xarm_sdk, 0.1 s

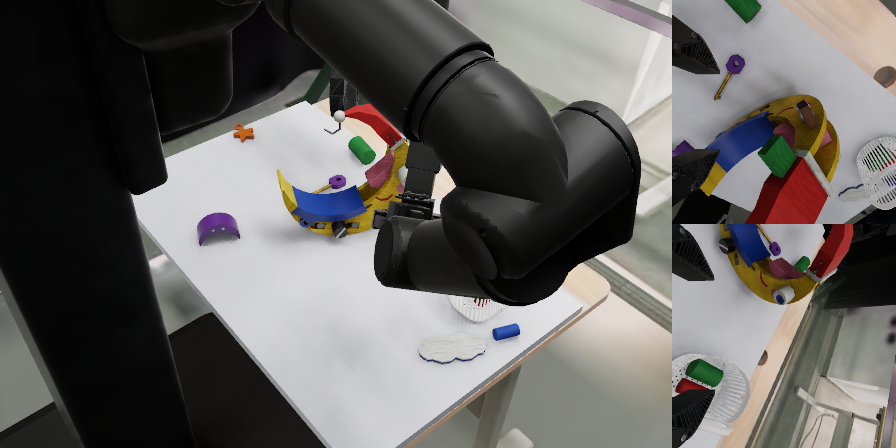R 276 -202 179, 67 43 -61, 56 -83 2, 105. L 351 119 176, -32 -34 -89, -72 -52 46, 79. Camera -320 -720 898, 45 58 -68, 79 -61 0
right.set_servo_cartesian([275.7, -201.8, 179.4, 177.7, -52.5, 36.0])
right.set_gripper_position(824)
left.set_servo_cartesian([350.5, 118.8, 176.3, 152.6, -4.3, -51.8])
left.set_gripper_position(622)

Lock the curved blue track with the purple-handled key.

right.set_servo_cartesian([261.9, -222.7, 178.0, 179.8, -46.1, 27.8])
right.set_gripper_position(835)
left.set_servo_cartesian([339.8, 117.1, 159.7, 155.8, -2.2, -44.0])
left.set_gripper_position(700)
